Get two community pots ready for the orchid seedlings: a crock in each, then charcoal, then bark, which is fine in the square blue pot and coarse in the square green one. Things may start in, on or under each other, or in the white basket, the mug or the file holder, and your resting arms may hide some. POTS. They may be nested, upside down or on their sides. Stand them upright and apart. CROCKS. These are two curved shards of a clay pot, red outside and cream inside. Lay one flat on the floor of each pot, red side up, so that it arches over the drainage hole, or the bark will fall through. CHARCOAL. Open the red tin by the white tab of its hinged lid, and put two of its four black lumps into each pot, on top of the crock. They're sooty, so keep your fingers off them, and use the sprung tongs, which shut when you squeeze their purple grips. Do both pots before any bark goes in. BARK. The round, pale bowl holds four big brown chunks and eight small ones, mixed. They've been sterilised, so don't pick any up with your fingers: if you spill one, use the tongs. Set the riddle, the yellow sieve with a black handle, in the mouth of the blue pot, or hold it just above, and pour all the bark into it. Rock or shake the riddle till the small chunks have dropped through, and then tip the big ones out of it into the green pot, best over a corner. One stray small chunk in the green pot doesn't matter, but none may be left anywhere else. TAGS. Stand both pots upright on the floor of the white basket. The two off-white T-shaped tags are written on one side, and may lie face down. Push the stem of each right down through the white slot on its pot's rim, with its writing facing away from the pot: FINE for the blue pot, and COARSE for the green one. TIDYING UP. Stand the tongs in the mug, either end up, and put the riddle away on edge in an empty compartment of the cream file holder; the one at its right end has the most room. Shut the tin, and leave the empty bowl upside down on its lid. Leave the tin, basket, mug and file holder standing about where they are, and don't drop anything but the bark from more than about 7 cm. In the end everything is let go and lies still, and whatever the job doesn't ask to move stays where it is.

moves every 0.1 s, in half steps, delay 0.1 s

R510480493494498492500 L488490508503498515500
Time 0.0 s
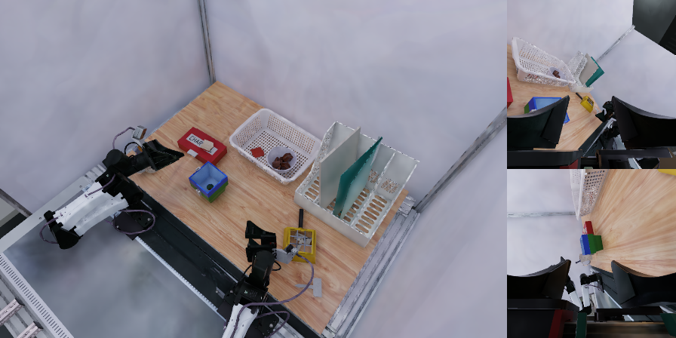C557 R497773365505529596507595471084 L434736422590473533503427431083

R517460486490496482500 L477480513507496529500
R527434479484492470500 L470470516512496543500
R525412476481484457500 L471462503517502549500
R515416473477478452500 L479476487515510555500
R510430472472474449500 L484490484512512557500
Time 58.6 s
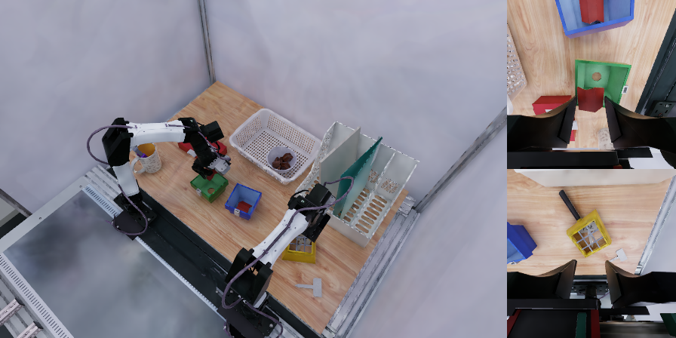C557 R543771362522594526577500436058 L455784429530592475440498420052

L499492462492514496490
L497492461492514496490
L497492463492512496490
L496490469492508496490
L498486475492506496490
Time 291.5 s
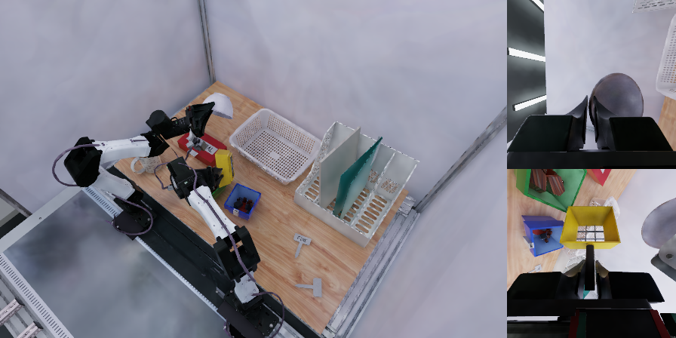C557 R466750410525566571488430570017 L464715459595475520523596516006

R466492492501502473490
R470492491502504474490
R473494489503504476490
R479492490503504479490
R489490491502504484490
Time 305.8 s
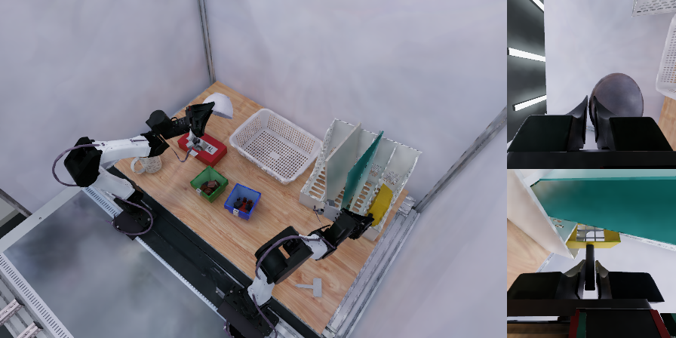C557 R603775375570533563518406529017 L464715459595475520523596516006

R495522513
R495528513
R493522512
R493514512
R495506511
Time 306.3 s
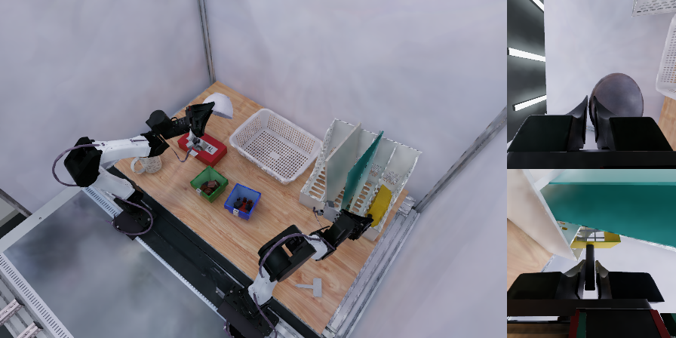C557 R603777376570533563518406529017 L464715459595475520523596516006

R495504511
R494506509
R494508509
R494508509
R496508505
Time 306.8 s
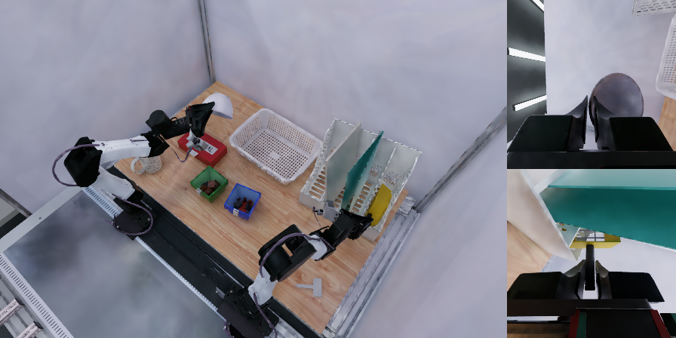C557 R603777376571532563516406529017 L464715459595475520523596516006

R497504502
R500500500
hold
hold
hold
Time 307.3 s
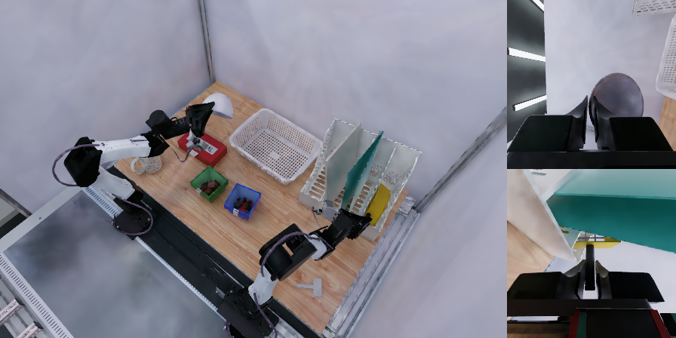C557 R602778377570532564517406528017 L464715459595475520523596516006

hold
R497500495
R492500488
R487500485
R485498481500502500490
R482490481
R479488480500506500490
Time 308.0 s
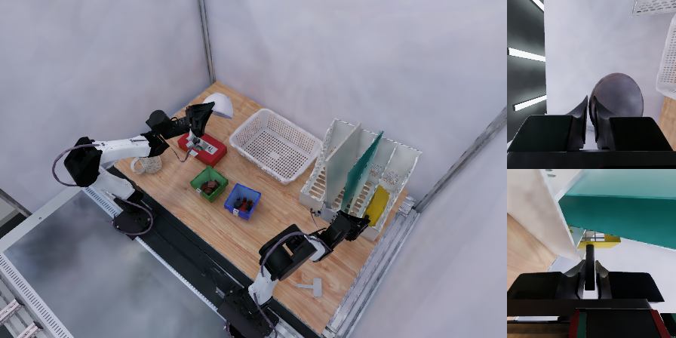C557 R601780376570532563517406528017 L464715459595475520523596516006

R477488480500506500490
R478488481500508500490
R477488480500508500490
R478488481500508500490
R478490481500508500490
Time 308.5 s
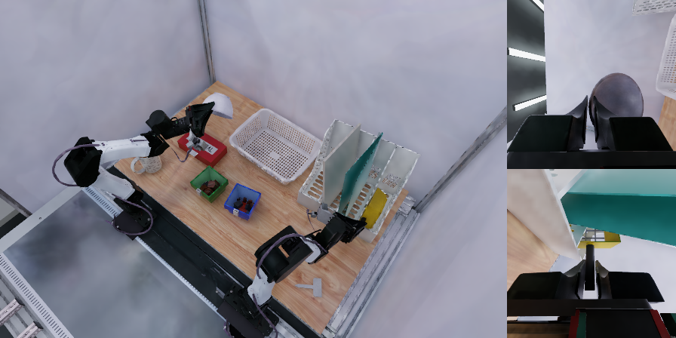C557 R597780373572532561518406527017 L464715459595475520523596516006

R479490480500508500490
R483490482500508500490
R483490482498508501490
R483490482498508501490
R485492481498508501490
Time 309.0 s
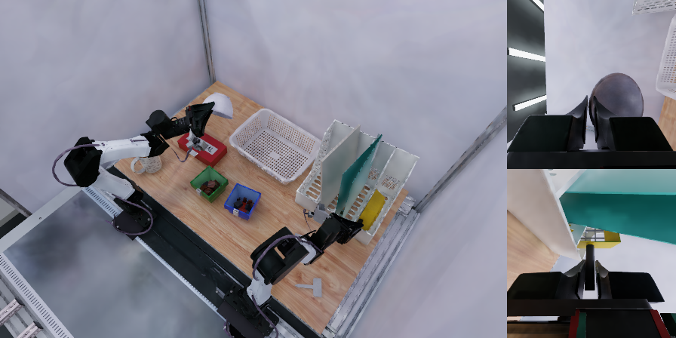C557 R594779372574531559519405526017 L464715459595475520523596516006

R489492483498506501490
R493494486
R497494488
R497494488
R497494488
R497494488
R497494488
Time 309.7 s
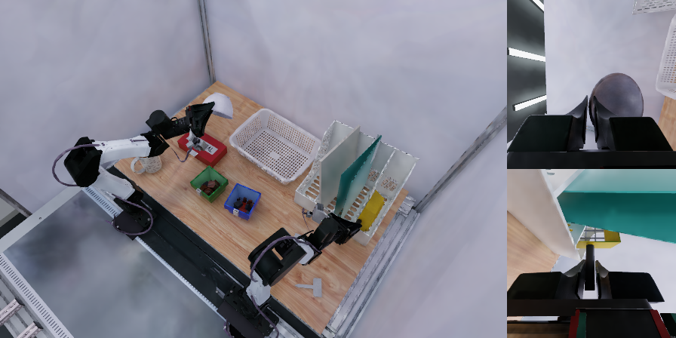C557 R592779371575531558520405526017 L464715459595475520523596516006

R499496491
R502500492
R502504496
R502504496
R501504497
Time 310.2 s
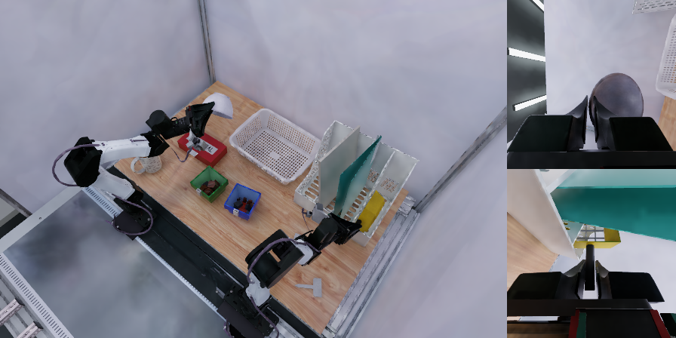C557 R592778370576531558520405525017 L464715459595475520523596516006

R501504497
R501504497
R500504500
R500504500
R500504500
R500504500
R500504500
R502506503
R504506509
R505508514
R507508517
R508508516
R509508513
R507506514500498500530
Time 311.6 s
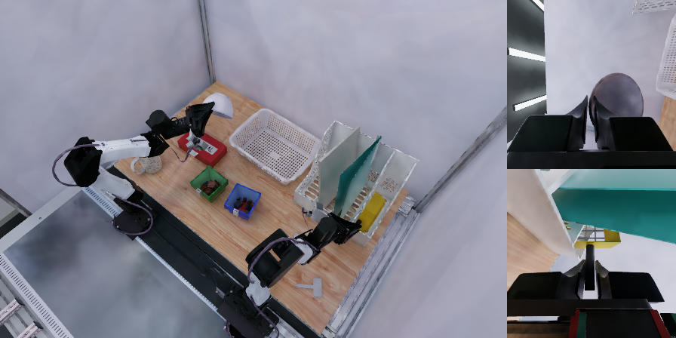C557 R592778371576532556520406526017 L464715459595474520523596516006

R507504514502496499530
R507504514502496499528
R505504518503494501500
R505500518503494501500
R503494515504494499500
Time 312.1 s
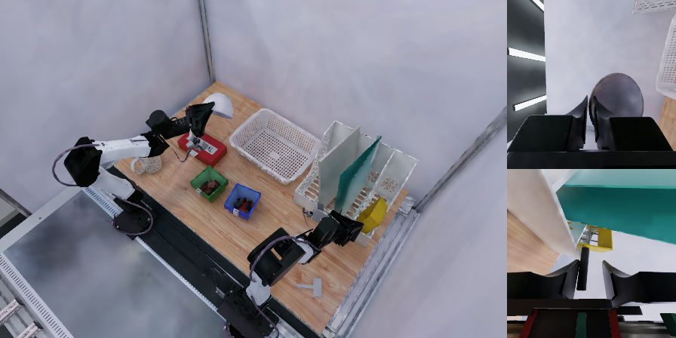C557 R593780370577533554521406528046 L464715459595474520523596516006

R501494512504496499500
R482488495
R467482479
R447474458
R429468442
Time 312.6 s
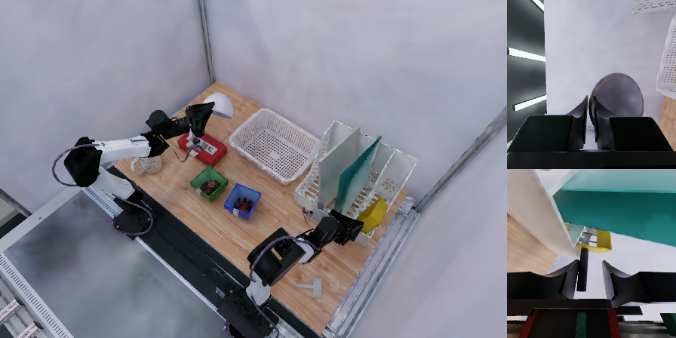C557 R591778370577532556520406527046 L464715459595474520523596516006

R442478450
R442488447
R439502442493500507500
R446520449491500511500
R445516451496500515500
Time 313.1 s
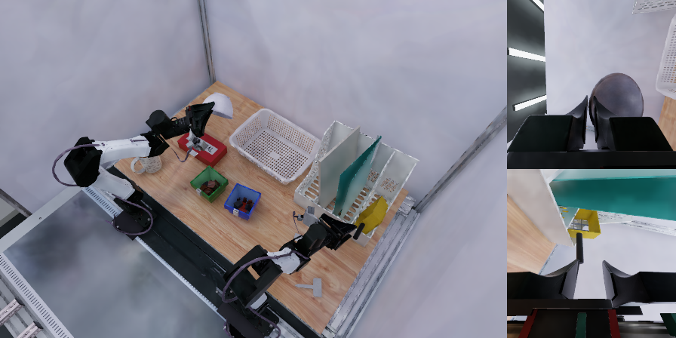C557 R581768363577526558515404523046 L464715459595474520523596516006

R446520452497498521500
R437526453504496534500 L505500479502506499495
R434516463513496540500 L511500459504510499495
R434514482518494548500 L516498431511520498495
R435518496518492555500 L522498408515528497495
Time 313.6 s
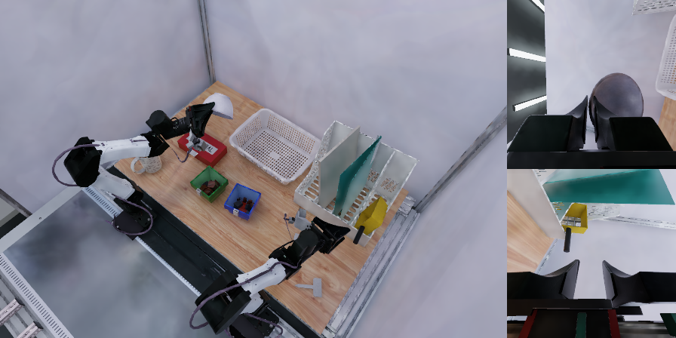C557 R572759357575523563517403515046 L465715457595474518523596516006

R434504509520492559500 L524500397519534497495
R430488518523492559500 L525500394523538494495
R442502515515492550500 L516498417518530495495
R441506516513494551500 L514498418520532494495
R441506516513494554500 L516502417521534495495
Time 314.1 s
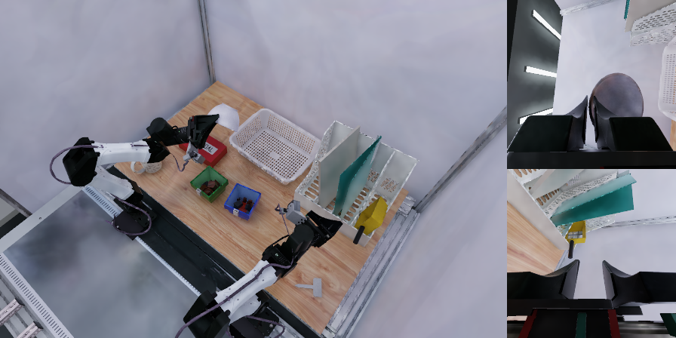C557 R563749360565526571536407500046 L469714441596471498529594520006

R445506515511496548500 L514506428519532497495
R443492519514496549500 L519512424521534498495
R440490519513496551500 L522518422519536499495
R448494516510496547500 L519518429517532500495
R445484518510498547500 L521514420519534499495
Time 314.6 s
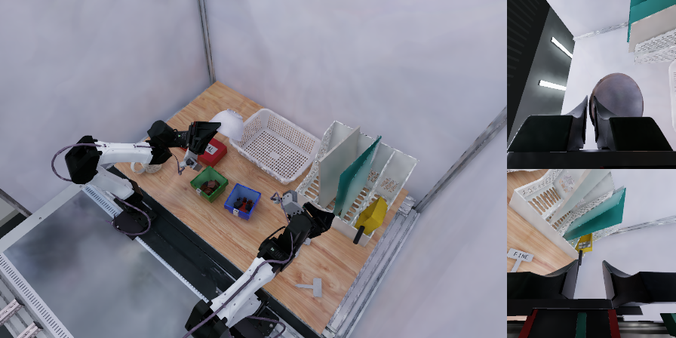C557 R555740365555529578555417492046 L472712429592469478536590524006

R442488522509498552500 L519510417519536497495
R449498520505498547500 L518508427518532498495
R449492520507498549507 L520504419519534497495
R447492519504500553507 L521494413521534495495
R450494519504498548506 L519488417519530492495
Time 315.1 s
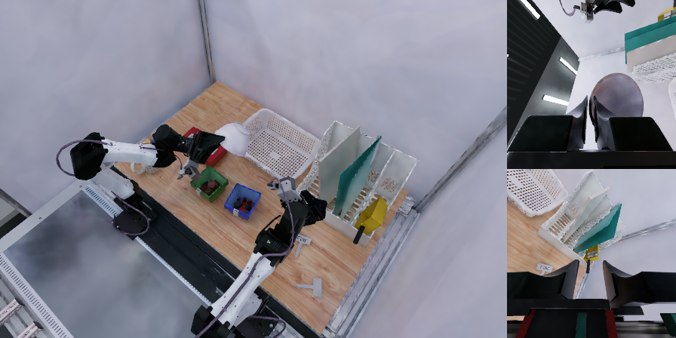C557 R547730371546531583571430487050 L475715416586472458541588524006

R446486524504498548506 L520486416519528492495
R444488524503498551505 L520490419517524493495
R447492519501498548500 L519492432514520495495
R447484522502498549505 L516496455509512499495
R444486524500500553505 L514504481504506502495
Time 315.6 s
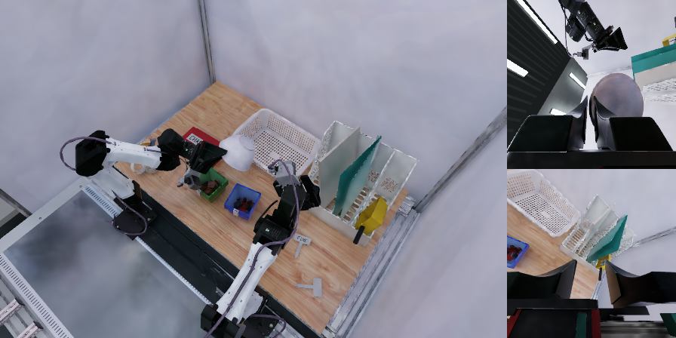C557 R539720379536532588584449485058 L477712401576472442550583525006

R449492520498500547500 L514508495
R444484524499498549506 L514508495
R444488521496498551506 L514508495
R451488517495500547500 L511506495
R446484520497498548505 L511506495
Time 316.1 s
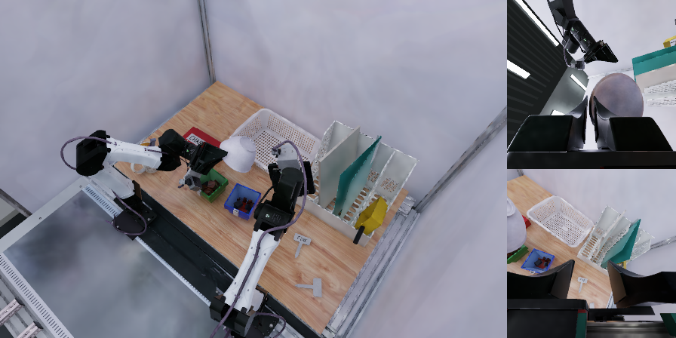C557 R531712387525535590594471485068 L478712400576473441550583526006

R442488522494498552505 L507506496
R449494518493498546500 L504504495
R445490523492498549506
R441490523490498553505
R452496515489498544500
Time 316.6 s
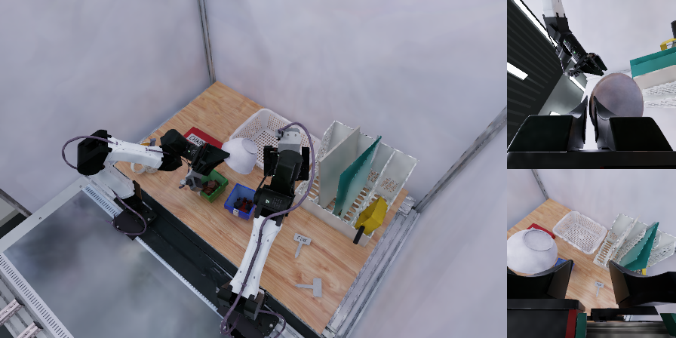C557 R524703394514536592599493487075 L479713400576474440549584525006

R449496518488498547500
R446500517485498549500
R438488525487498555500
R434490531484496559500
R434504528481498561500
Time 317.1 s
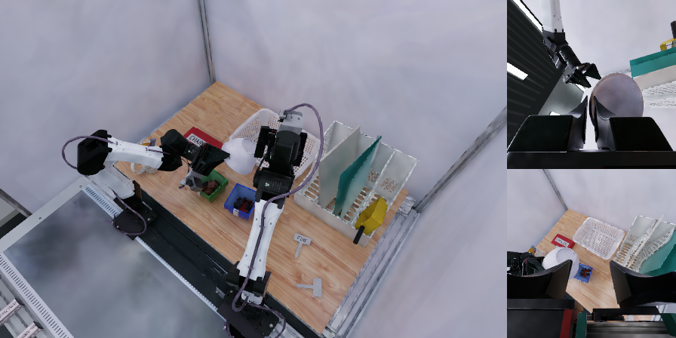C557 R515695403503536593598517490077 L479713400576474440549584525006

R438514525478498561500
R449524510478498549500
R455534504479498543500
R460540501480500538500
R460540501483498536500
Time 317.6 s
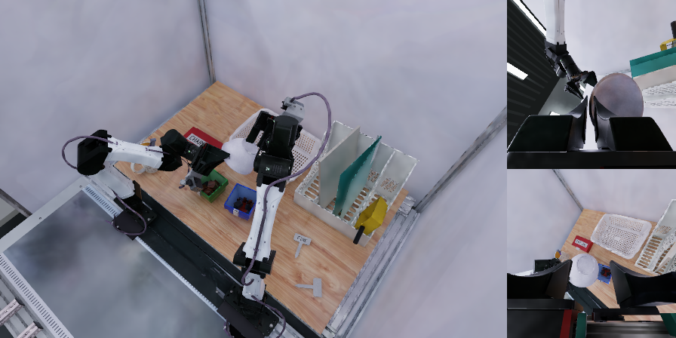C557 R507693410491539592590543491077 L479713400576474440549584525006

R468536500485498527500
R478532500490500517500
R481520496495500511500
R482524498495500506500
R484520494
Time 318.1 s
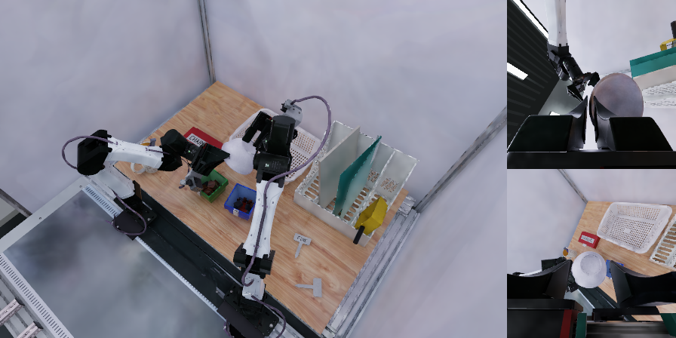C557 R503699412485543589584553488077 L479713400576474440549584525006

R486512493
R487512492
R490508490
R497506488
R500504486
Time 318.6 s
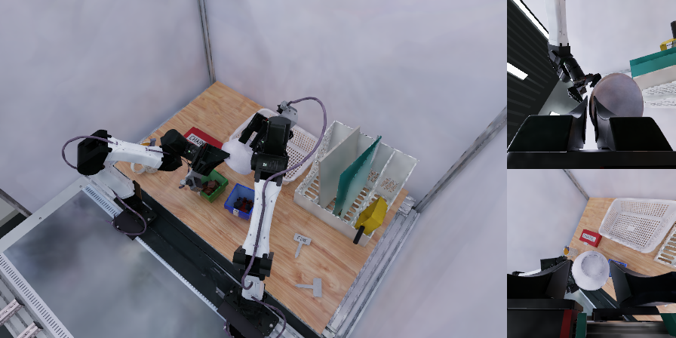C557 R500702413483543588584554490077 L479713400576474440549584525006

R500504486
R500504486
R500504486
R500504486
R500504490
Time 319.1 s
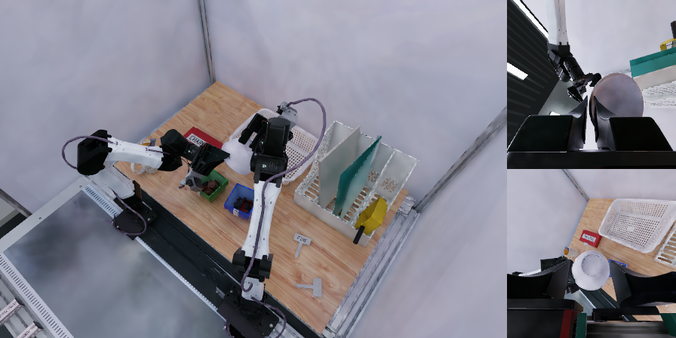C557 R500702413484543589583554489077 L479713400576474440549584525006

R498506494
R500506500
R500508500
R501506502
R501506502
R500506500
R501506502
R501506502
R501506502
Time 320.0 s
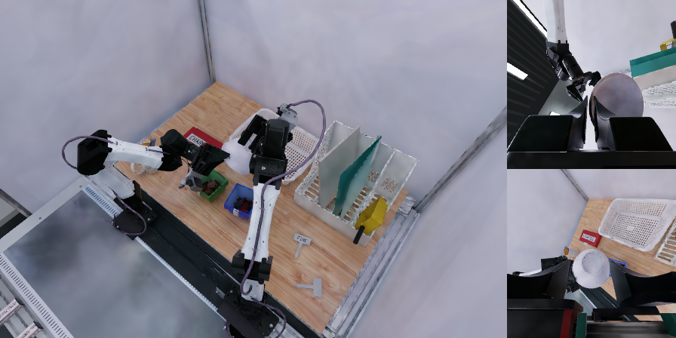C557 R500702411485543589583554488077 L479713400576474440549584525006

R501504502
R502504503
R502502503
R501514504503502505506
R499522506507506510506
R496530508508508512505
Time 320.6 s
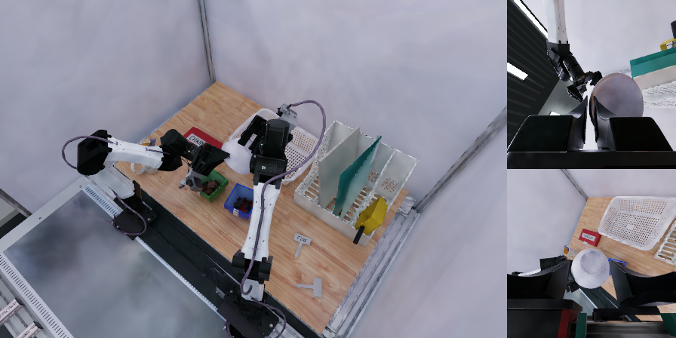C557 R500705412484545588583555486080 L479713400576474440549584525006

R491508508517510510500
R493476507523508506500
R491474508521506503500
R488478511517502500500
R486486512514502500500
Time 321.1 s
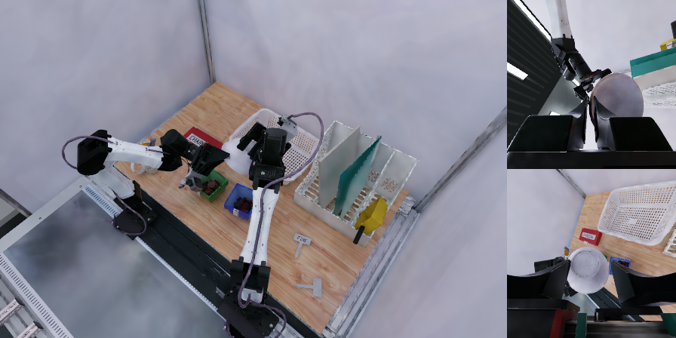C557 R499712413485544589578560483083 L479713400576474440549584525006

R488490508514502500500
R489488505513502498500
R491490504512500499500
R488494503509500499500
R489492502509500499500
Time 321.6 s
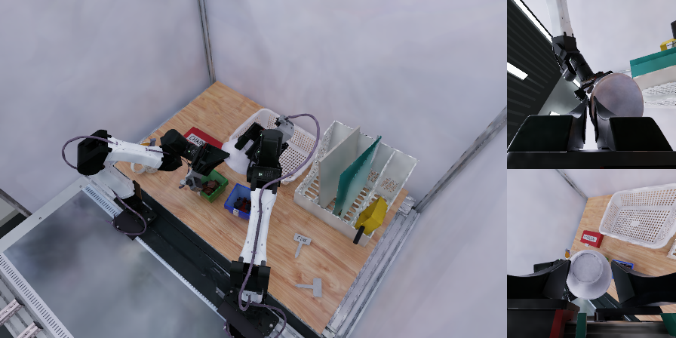C557 R497713415486541590578561485083 L479713400576474440549584525006

R493490500506500498500
R495490496
R497488495
R497488495
R497490495
R497490495
R497490495
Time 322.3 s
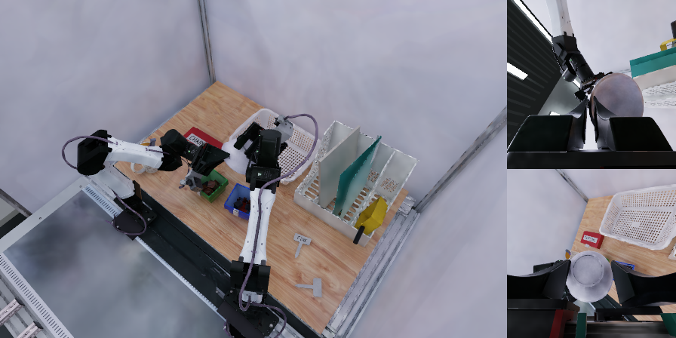C557 R496714415486540590578561485083 L479713400576474440549584525006

R497490495
R499492498
R501496502
hold
hold
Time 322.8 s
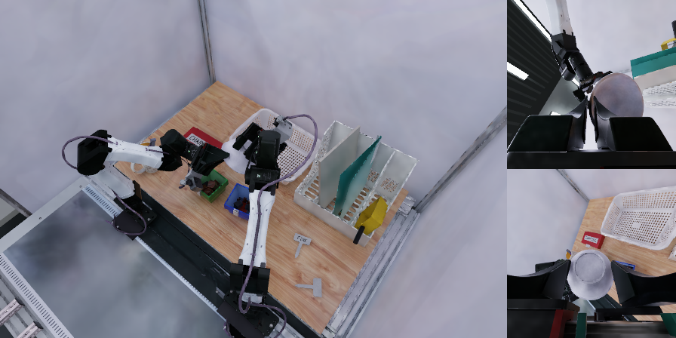C557 R496712415486539591578561486083 L479713400576474440549583525006

hold
hold
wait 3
R503500501
R503498501
R503498501500500500460
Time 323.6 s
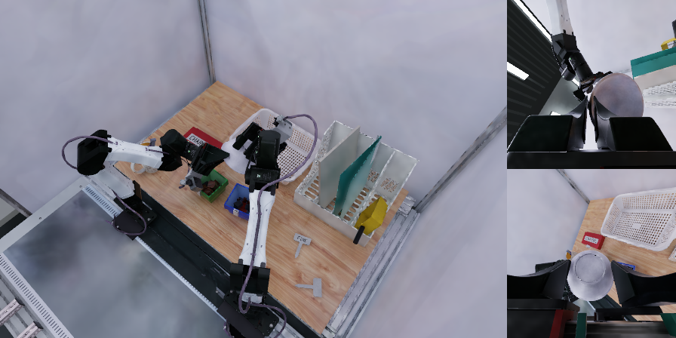C557 R496712415486539591578561486083 L479713400576474440549583525006

R503498501500500500460
R501498502500500500460
R496502498497498502460
R496502498497498502460
R496502498497498502460
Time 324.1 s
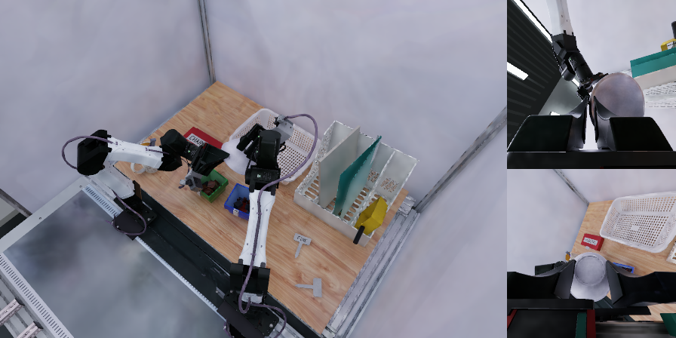C557 R497712415488538592579560486061 L479713399575474440549584525007

R496502498
R496502498
R496502498
R496502498
R496502498
R496502498
R496502498
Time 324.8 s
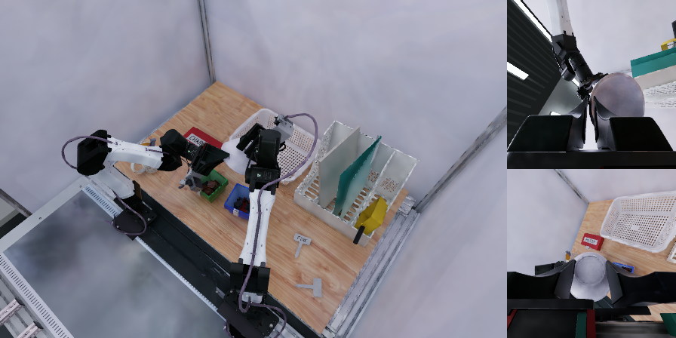C557 R497711415487538592579560486061 L479713399576474440549583525007

R496504498
R496504498
R496504498
R496504498
R498502497
R498502497
R498504497 L501502502500500500540
R496502498 L501502502500500500540
L501502502501500502534
R508490509508504497490 L504506502
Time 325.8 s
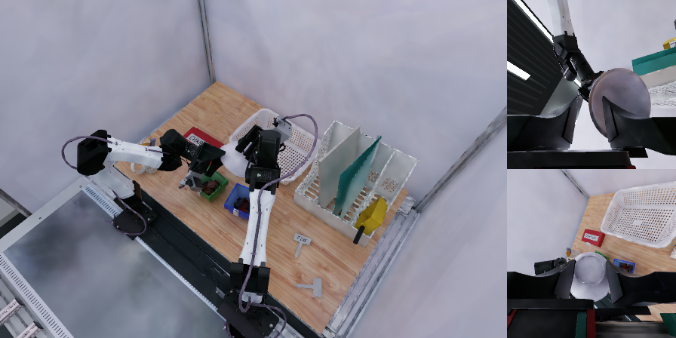C557 R495713414484542589578561486061 L478712399575473440550582526045

R512486511509506496490 L504506502
R513486513509506496490 L503508501
R511486512509506496490 L503510501
R510488510508504497490 L492514503
R507492507505504497490 L480518506
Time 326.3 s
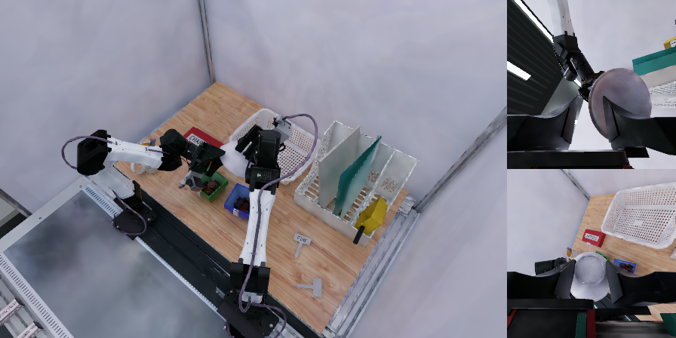C557 R495713414484540590578561487061 L478712399575473440550582526046

R507496503 L468520507
L460530508
L457538505497504507500
L458538502497506507500
L449540503496506505500
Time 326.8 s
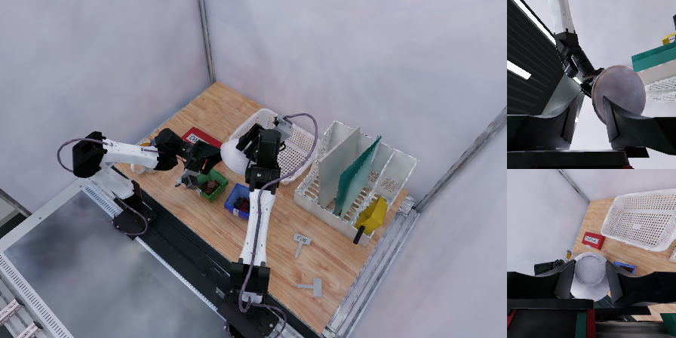C557 R496712415486538591578561487061 L474713402577473442550582528046

L440540504498508504500
L438540506483506511500
L440536504470506516500
L446530498457508522500
L453528503449506525500
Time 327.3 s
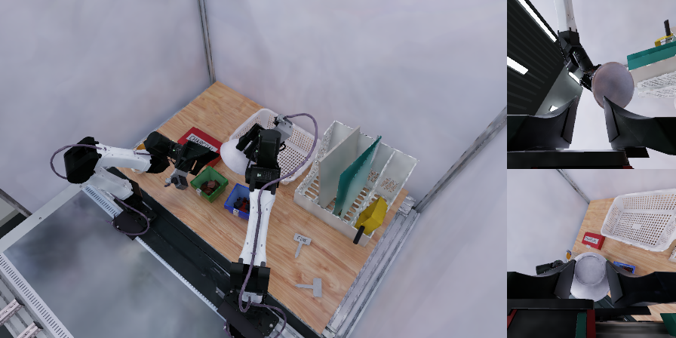C557 R496712415486538591578561487061 L464717405578472444547586522046

L463526510444504528500
L471530517441500530500
L479534522439498534500
L485542525435498539500
L490548528434498542500
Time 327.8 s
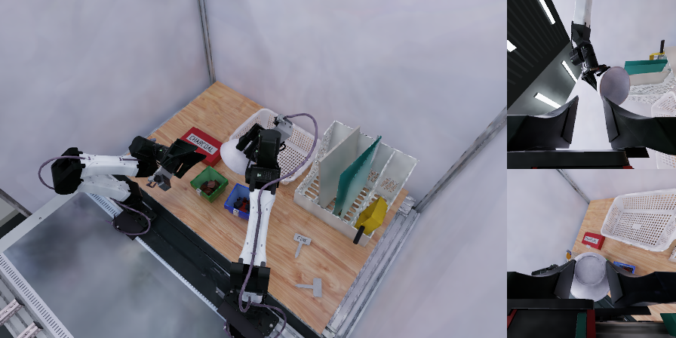C557 R496712415486538591578561487061 L455714404579465450540592499046

L494556531431498544500
R488510508501498497490 L498560533432496546495
R477518520 L498564533429496546495
R463530535503498493490 L500564532429496546494
R452530550508496490490 L500560532431498544500
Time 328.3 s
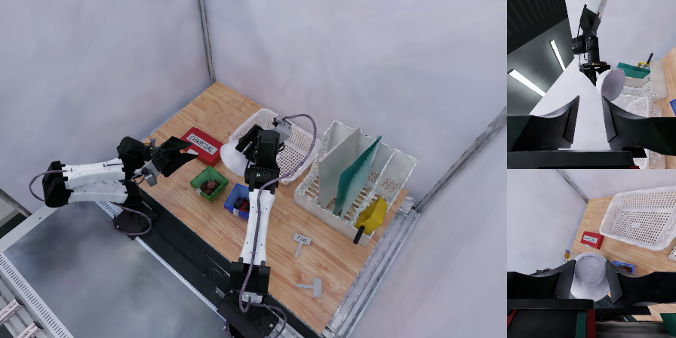C557 R495714416486540591579560485061 L449713406584462461527592471041

R446534563511494488490 L501558530434498545500
R447538572512496485490 L500550529436498541500
R460530566512498485490 L500536522448498533500
R457528565513498484490 L497526517451498528495
R455526565515496483490 L495526518451498528495
